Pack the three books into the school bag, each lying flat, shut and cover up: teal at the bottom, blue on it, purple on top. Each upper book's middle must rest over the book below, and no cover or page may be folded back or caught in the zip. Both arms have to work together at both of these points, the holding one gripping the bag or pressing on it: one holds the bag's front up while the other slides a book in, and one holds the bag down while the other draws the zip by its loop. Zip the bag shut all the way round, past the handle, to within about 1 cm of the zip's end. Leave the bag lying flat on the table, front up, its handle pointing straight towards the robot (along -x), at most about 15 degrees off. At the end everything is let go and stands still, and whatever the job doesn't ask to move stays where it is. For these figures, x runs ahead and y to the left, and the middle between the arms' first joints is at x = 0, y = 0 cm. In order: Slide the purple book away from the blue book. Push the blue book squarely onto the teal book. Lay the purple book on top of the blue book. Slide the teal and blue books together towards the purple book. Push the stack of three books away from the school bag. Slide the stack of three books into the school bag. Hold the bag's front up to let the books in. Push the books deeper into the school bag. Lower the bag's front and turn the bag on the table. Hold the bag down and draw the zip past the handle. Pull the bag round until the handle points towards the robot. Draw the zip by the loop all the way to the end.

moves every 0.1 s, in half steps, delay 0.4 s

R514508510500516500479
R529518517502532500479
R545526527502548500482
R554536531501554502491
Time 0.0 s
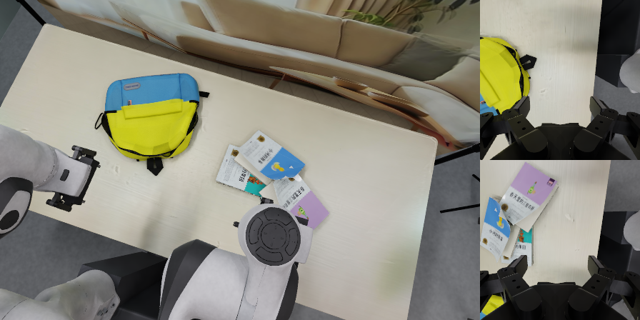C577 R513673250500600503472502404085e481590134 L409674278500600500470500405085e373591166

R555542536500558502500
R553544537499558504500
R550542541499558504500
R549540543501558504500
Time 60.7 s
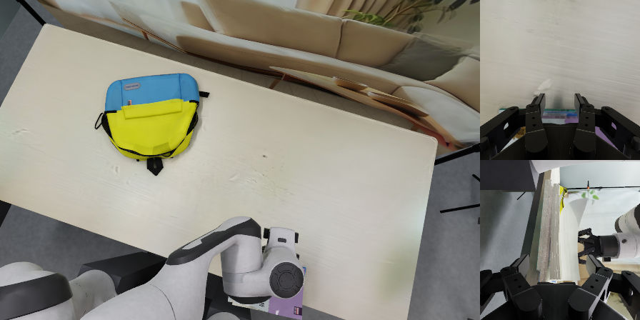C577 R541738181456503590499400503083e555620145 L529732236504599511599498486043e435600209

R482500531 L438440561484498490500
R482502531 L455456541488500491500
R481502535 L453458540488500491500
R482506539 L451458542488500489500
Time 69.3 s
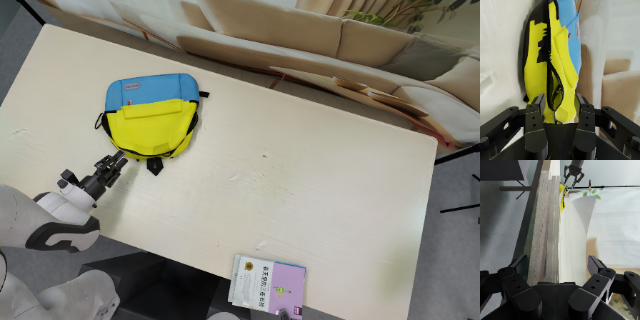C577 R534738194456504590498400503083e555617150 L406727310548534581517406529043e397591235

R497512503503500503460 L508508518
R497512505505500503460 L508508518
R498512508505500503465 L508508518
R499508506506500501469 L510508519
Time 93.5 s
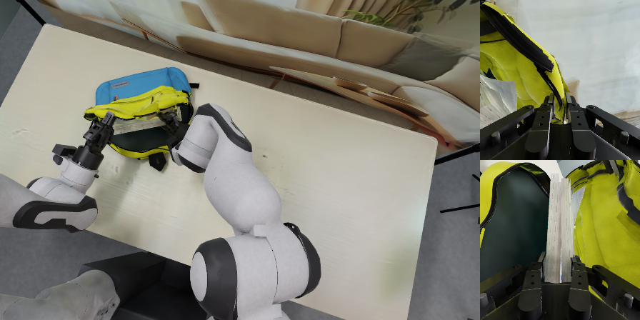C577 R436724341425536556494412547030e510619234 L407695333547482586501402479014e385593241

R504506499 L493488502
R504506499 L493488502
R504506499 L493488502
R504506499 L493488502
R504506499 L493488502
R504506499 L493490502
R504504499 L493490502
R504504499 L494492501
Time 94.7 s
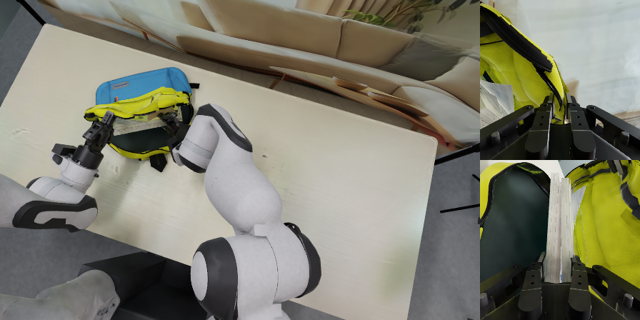C577 R436725341425536556493412547030e510619234 L407695334547482586501402479015e385592241

R502502499 L496494501
L496494501
R502502499 L496494501
L496494499
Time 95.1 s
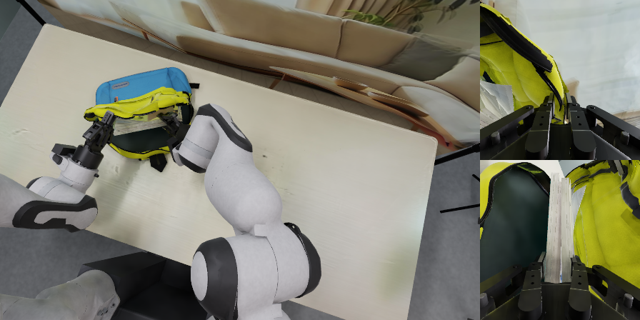C577 R436725341425536556493412547030e510619234 L407695334547482586501402478015e385592241

L496494499
L496496499
L496496499
R502498499502496492533 L497496497
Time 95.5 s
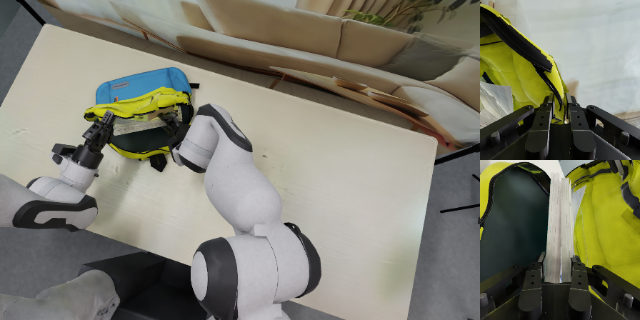C577 R436725341425536556493412547030e510619234 L407694334547481586501402478015e385592241

R502494499504492484533 L497496497
R500492500505486479533 L497496497
R485478503509480478525 L499504496
R483484502508478473517 L498510493
R482490500507480471508 L498514493
R484496498507480471500 L498514493
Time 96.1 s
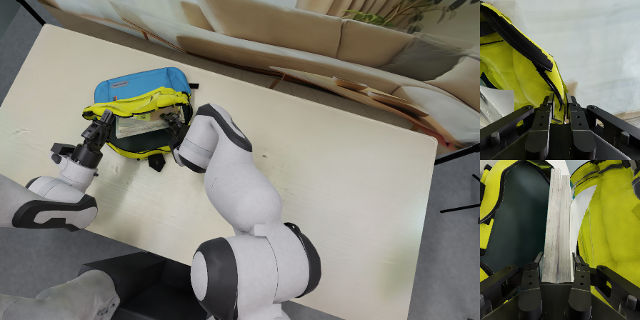C577 R438727341427540556488413547043e510619234 L407693334546480586501403477015e385592240

R482496500508478473500 L498514493
R481496502508478473500 L499514494
R481496504508478473500 L499514494
R480500506506480475500 L501514494
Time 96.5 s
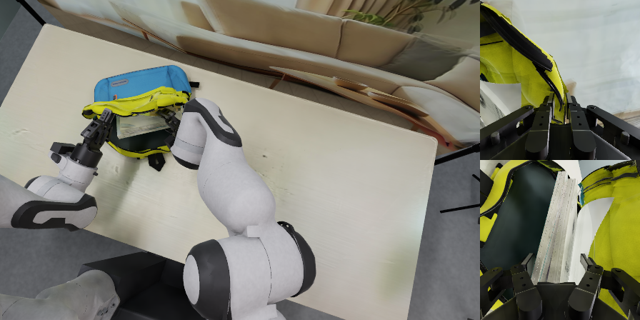C577 R437726341428547551474413543064e507618234 L407692334546480586501403477015e385592240

R480502506502482474500 L502514492
R480510506497486477500 L502514492
R478516505493490478500 L502514492
R479522503489492479500 L504514493
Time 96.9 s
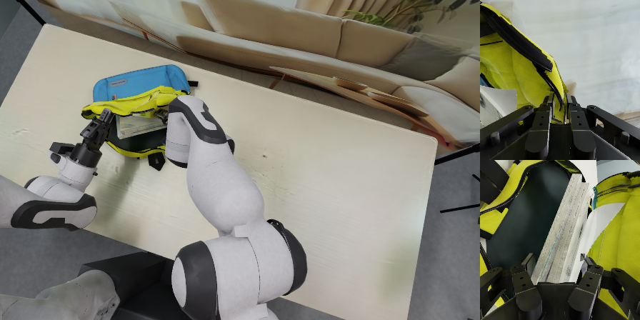C577 R436727341431555547459417537064e503617235 L406692335546479586501403476015e385592240

R477530501487494478500 L504514493
R480532499486494480500 L504514493
R481536495486494480500 L504512493
R500500500500500500500 L506512493
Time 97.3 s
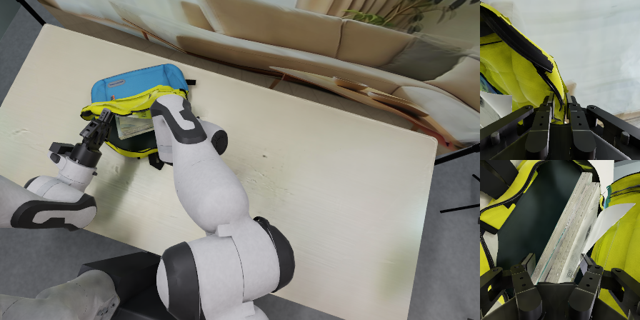C577 R435729343436564543448423536064e498617235 L406692335546480587501403477015e384592240

L506512493
L505512495
R497498497 L505510495
R495500495 L505510495
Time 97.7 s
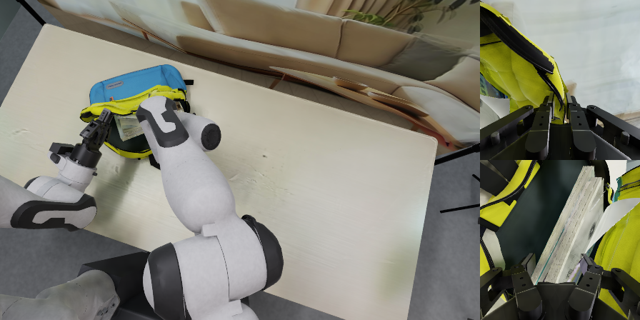C577 R435730344441570542442428539064e494616235 L406692334546480587501403477015e384592240

R495500495 L505510495
R495500495 L505510495
R493500494 L505510495
R493500494 L505510497
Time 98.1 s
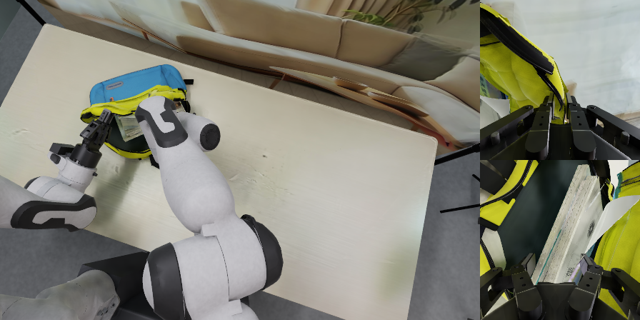C577 R436730344442570543443428540064e493617235 L406692334546480587501403477015e384592240

R493500494 L505510497
R493500494 L505508497
R491500494 L505508497
R491500494 L505508497
R491500494 L505508497
R491500494 L504514499
R491498494 L504520499
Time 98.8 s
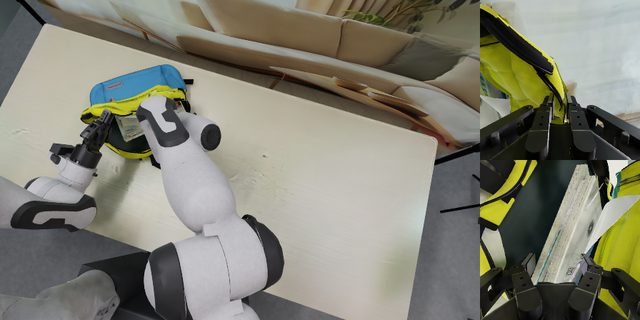C577 R436730345442569543443428539064e494617235 L406693334546480587501403477015e384592240

R491498494 L504524501
R491496494 L503528503
R489496493 L503532505
R489494493 L504534507
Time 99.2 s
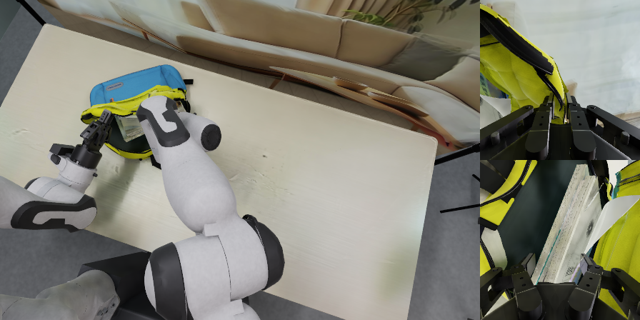C577 R436730345442569543443428539064e494617235 L406693334546480587501403477015e384592240

R482494496 L504534509
R476492496 L505534514
R467492498 L505528515
R463490499 L505522515e492516523
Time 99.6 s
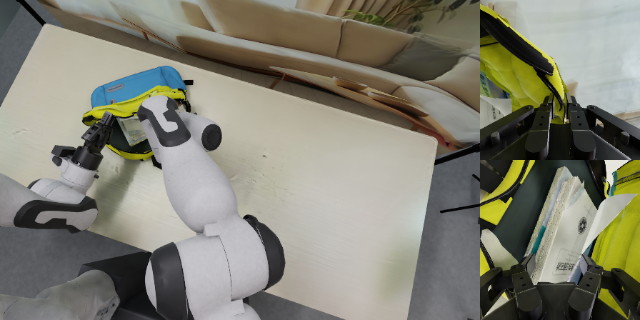C577 R437730345442569543443428538064e494617235 L406695333546480587500403477015e385593242

R456488502 L505518515e491512519
R452488505 L505516515
R449486508 L505514514
R450484513 L505514514
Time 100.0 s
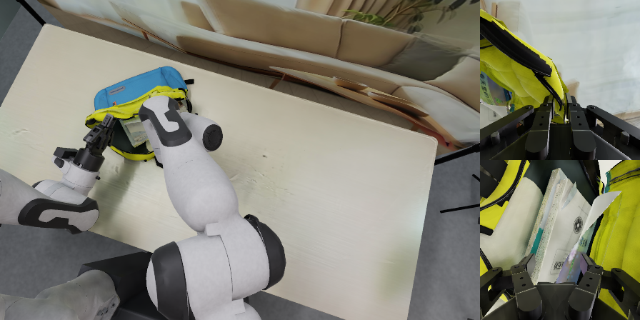C577 R437730345442569543443428539064e495617236 L406698333546480587500403477015e385595245

R457484515 L505514514
R459484515 L505514514
R459484515 L505514514
R464486514 L505514512
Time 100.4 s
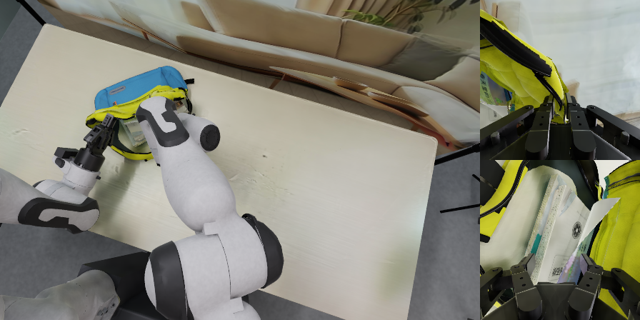C577 R434731344441569542442428538064e494617236 L406698333545480587500403477015e384595245

R466486512 L504514509
R471486511 L503512505
R474486512 L502508500
R475486510 L502508499
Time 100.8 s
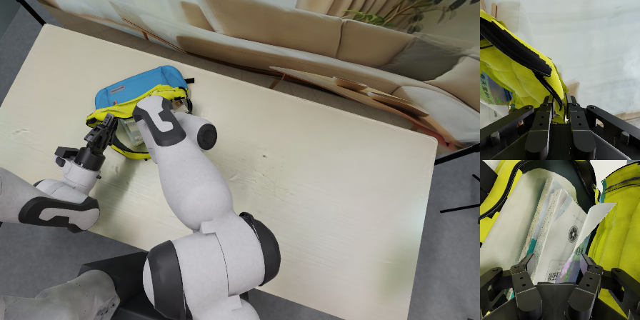C577 R432730345441568542443427538064e493618236 L406698334545479587500403477015e384596246

R479488509 L501506496
R484492506 L501506496
R488494505 L501506496
R490494506 L501506496
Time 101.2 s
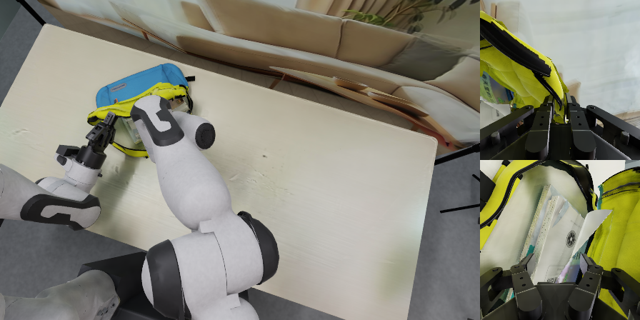C577 R430730345440568542443427537064e492618237 L407699335546479587501403476015e384597247

R488494505 L501506496
R488494505 L501506496
R488494505 L501506496
R488494505 L500506498
R488494505 L500504498
R488494505
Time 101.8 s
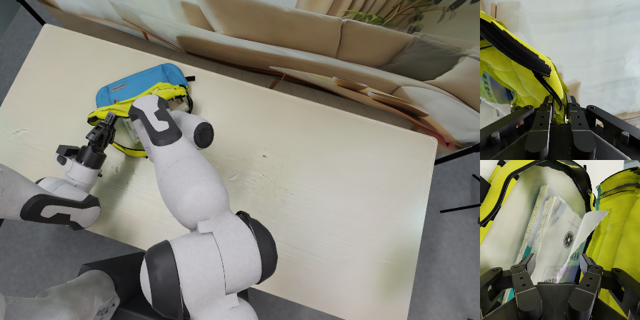C577 R429730346440568542443427537064e492619237 L407699335546479586501403476015e384597247

R491494504
R496496501
hold
hold
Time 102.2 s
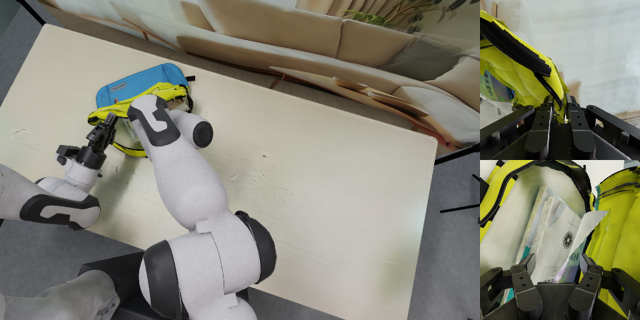C577 R429729346440568542443427538064e491619237 L407699335546480586501403477014e384597247

hold
hold
hold
hold
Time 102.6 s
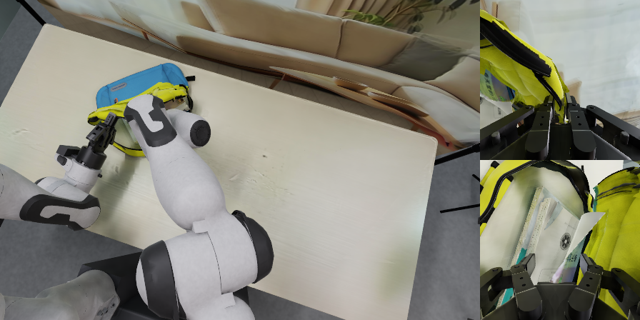C577 R428729346440568542443427538064e490619237 L407700335546480586501403477014e384597247

R502498492497500497494
R502500484493500494494
R504500476492498492500
R504498468492498492500
R504500466491498494500
R504504464491498494500
R506510466491498494500
R505514470493498496500
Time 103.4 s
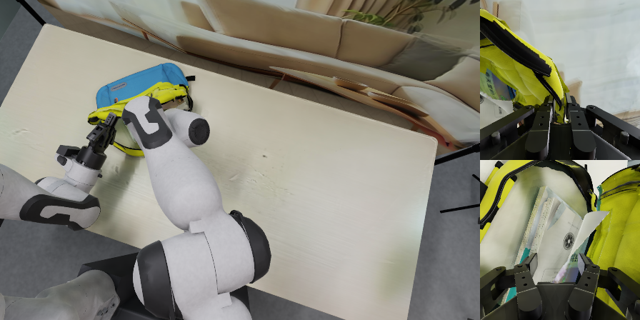C577 R428730346442571541442429540058e489619237 L407700334546481586501403477014e384597247

R504516474495498497500
R506516477495498497500
R502518482495498497500
R499518485495498497500
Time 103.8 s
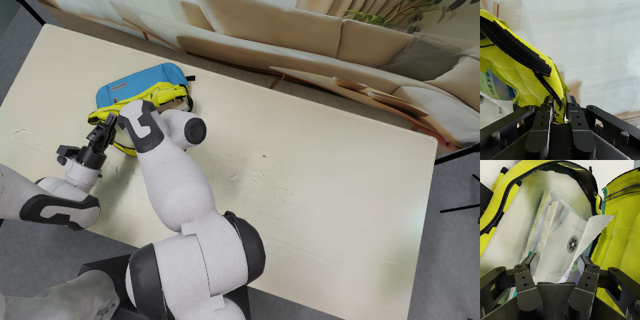C577 R428732345445574539440432542058e486618236 L407700334546481586501403477014e384597247

R494514490
R488510497
R485508503
R482506508
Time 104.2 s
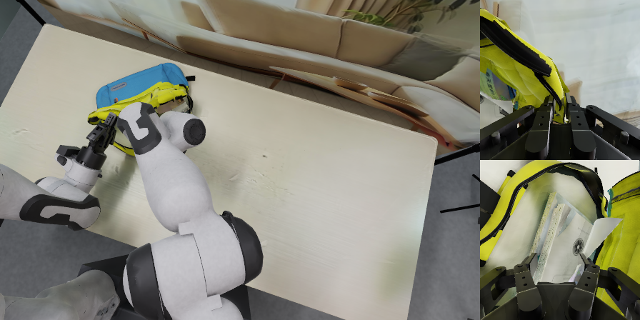C577 R428734343446575538439434543058e485618236 L407700334546481586501403477014e384597247

R480504514
R480506516
R479506518
R479506518
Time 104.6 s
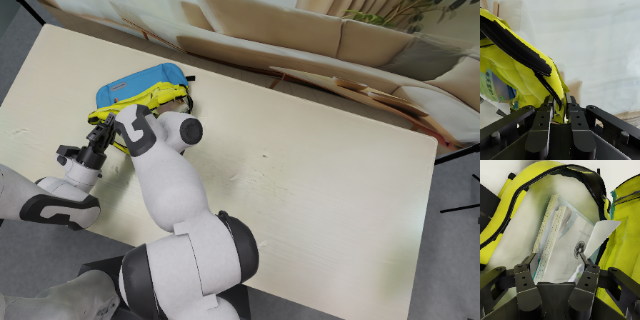C577 R427734343447576537437435544058e484618236 L407700334546481586501403478014e384597247

R477504517 L500496500
R477504517 L500494500
R487502509 L502494500
R498498501499498506500 L504494499
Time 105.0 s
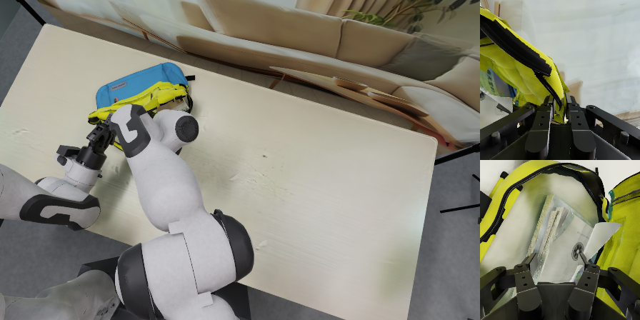C577 R425734345447577537437436544058e482619237 L407700334546481587501402478014e384597247

R510494494501498506500 L507494498
R517492488501498506500 L507494498
R527488482501498506500 L507494498
R533484473500496508500 L507494498
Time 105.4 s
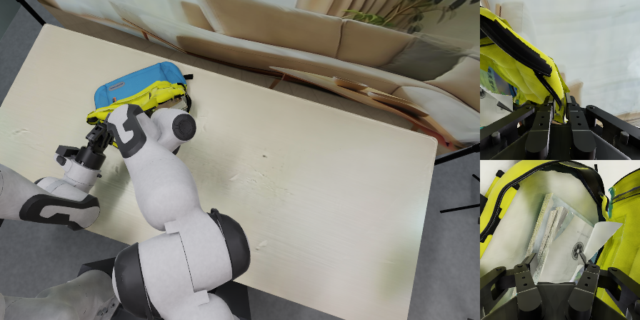C577 R424734346448577537437436544058e481620237 L406700335546481587502402478014e384597247

R535478465502496509500 L507494498
R533470456502496511500 L506494499
R532464452504496511500 L506494499
R531460450504494511500 L506494499
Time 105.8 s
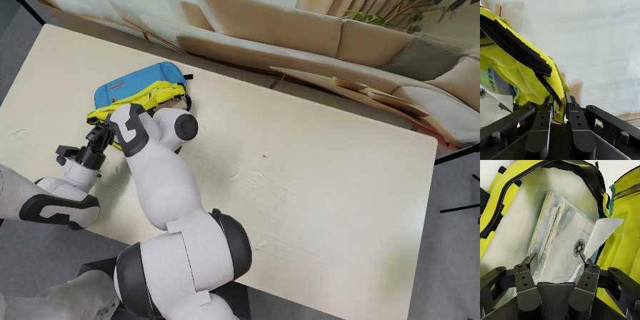C577 R426734346448577538437436544058e482620237 L406700335546481587501402478014e384597247

R531458448505494512500 L506494499
R533460448505494512500 L506494499
R533464446504494511500 L504494499
R531468448504494511500 L504496499
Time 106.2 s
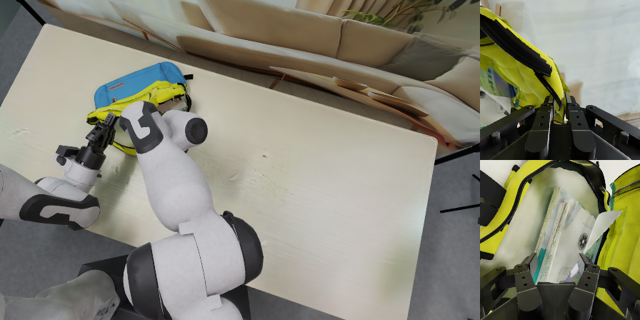C577 R431733344446575539439433544058e486618236 L406700335546481587501402478014e384597247

R524472450504494511500 L502496499
R514476458502494509500 L500496498
R509478461502494507500
R507478463502494507500
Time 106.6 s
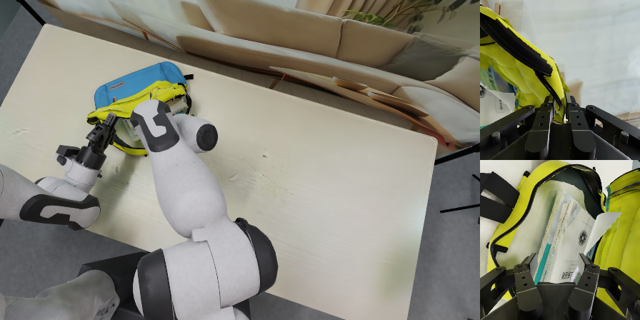C577 R436729341444572541441431542058e491614233 L407700335546481587501402478014e384597247

R507478463504496509500
R511478462504496509500
R513478462504496509500
R510478465502496507500
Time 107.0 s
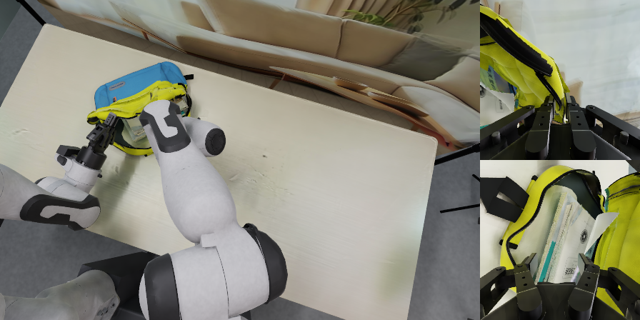C577 R439728339442571541442429541058e494612232 L407700335546481587501402478014e384597247

R505480470502496507500
R498480473502496507500
R496482474502494507500
R496484474503494505500
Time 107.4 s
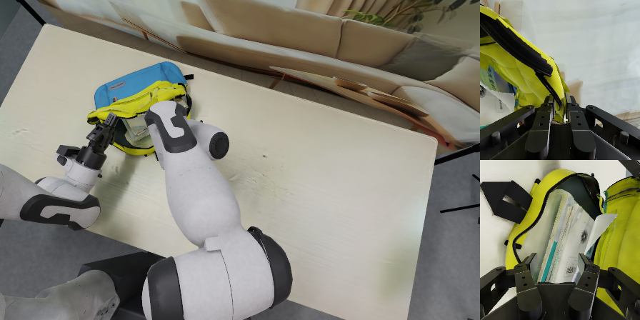C577 R441727337441570542444428541058e496610230 L407700335546481587501402478013e384597247

R497484477503496505500
R497484477503496505500
R499484477503496505500
R499484477503496505500
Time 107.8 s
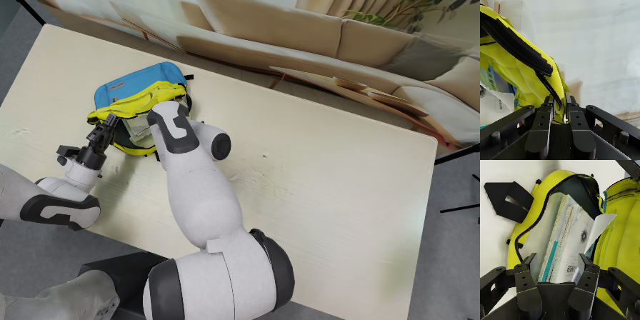C577 R442727336441569542444428540058e496610230 L407700334546481587501402478013e384597247

R499484477501496504500
R499484477501496504500
R499484477501496504500
R497484477501496504500
R497486477501496504500
R499486479
R500488482
R500490484
R499490485
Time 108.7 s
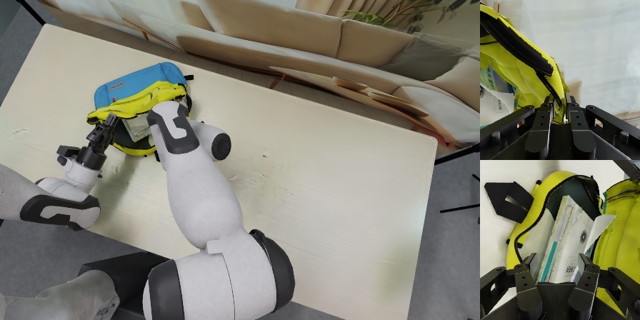C577 R442727336441569541444428540058e496609229 L407700334546481586501403478013e384597247

R497490485
R497490485
R497490485
R497490485
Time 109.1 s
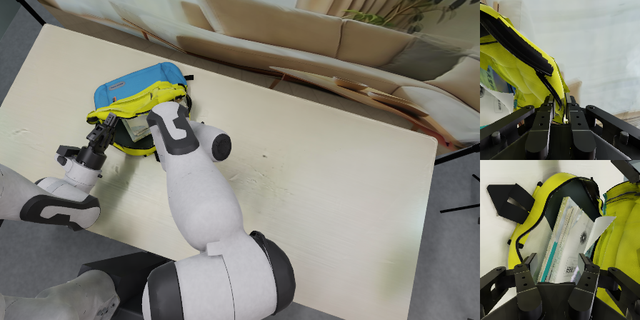C577 R442726335441569541443428540058e496609229 L407700334546481586501403478013e384596247

R499490485
R501490488
R502494492
R499496494
R497496495
R497498495
R499498498
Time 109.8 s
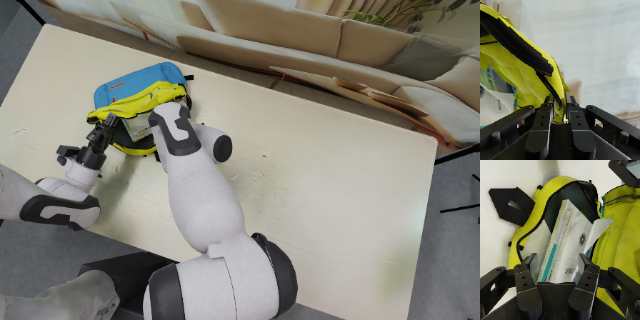C577 R442725334439568541444427539058e497608228 L407700334546480586501403478013e384596247

hold
hold
hold
hold
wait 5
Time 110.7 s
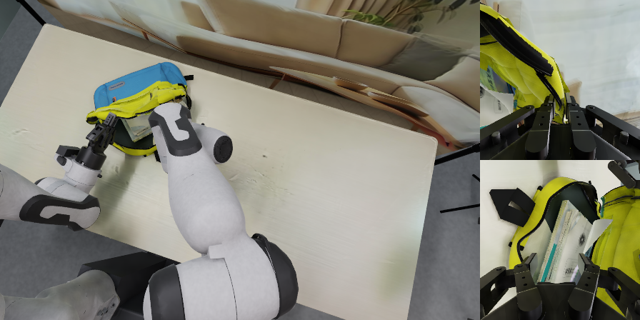C577 R442725334439568541444427539058e497608228 L407700334546480587501403478013e384596247

hold
R492508506495502495460
R485518513493502488460
R477526519488502483460
R473534528485504476460
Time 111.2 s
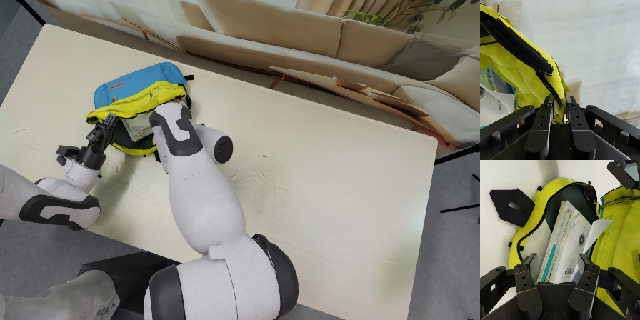C577 R442725333439568541444426539058e497608228 L407700334546480587501403477013e384596247

R472538539484506473464
R473540545486506472473
R479542544491508477482
R483544543494506482491
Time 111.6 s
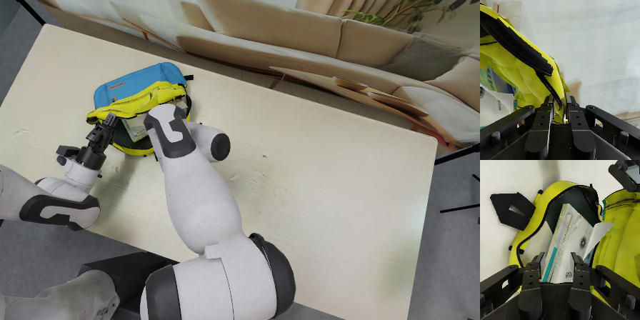C577 R440726333440571538442429540032e495608228 L407700334546480587501403477013e384596247

R492548541497506485500
R499550541499506487500
R499550539498506489500
R495548538500506490499
